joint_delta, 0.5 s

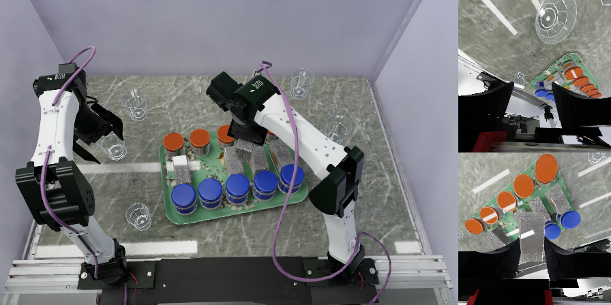R joints 45 117 125 -88 27 65, 317 -54 209, 44 -20 -88, -37 -93 2, 46. L joints 10 98 96 -82 1 -42, 304 338 183, 9 1 -100, 79 -61 7, 86. Camera -180 23 962, 51 -2 -86, -2 -100 2

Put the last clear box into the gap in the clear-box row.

R570564578586451340454 L500500500500500500501
